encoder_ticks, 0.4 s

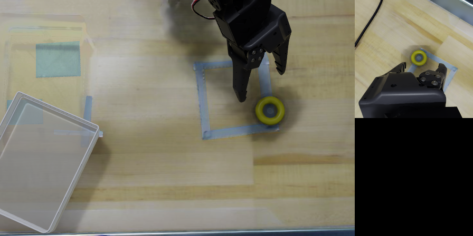R joints -42 -22 41 37 -90, 174 149 77, 42 37 -83, 64 -77 -2, 54. Camera 369 42 810, -19 -1 -98, -3 100 -1
1572,1792,2518,2471,1021,54

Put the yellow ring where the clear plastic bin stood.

done
